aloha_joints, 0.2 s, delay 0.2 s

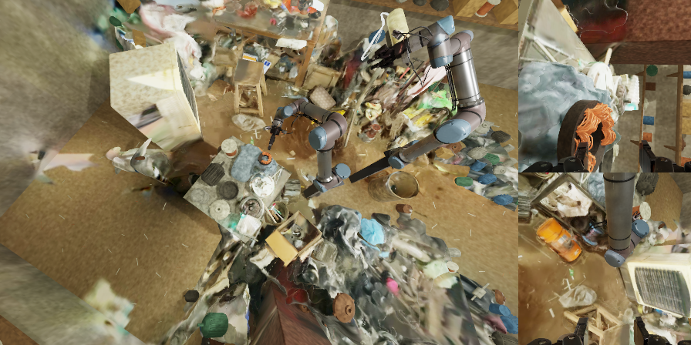R joints 107 -87 58 -93 -62 53, 470 111 636, 30 58 -75, 35 67 66, 46. L joints 104 -59 90 -58 -42 -72, 342 737 163, -76 57 -30, -27 14 95, 52. Camera -179 987 1449, 27 -9 -96, -30 -95 0
[1.821, -1.033, 1.578, -1.006, -0.734, -1.257, 0.59, 1.869, -1.517, 1.019, -1.616, -1.075, 0.931, 0.52]

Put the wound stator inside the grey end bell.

[1.760, -0.685, 1.439, -0.542, -0.667, -1.730, 0.59, 1.869, -1.517, 1.019, -1.616, -1.075, 0.931, 0.52]
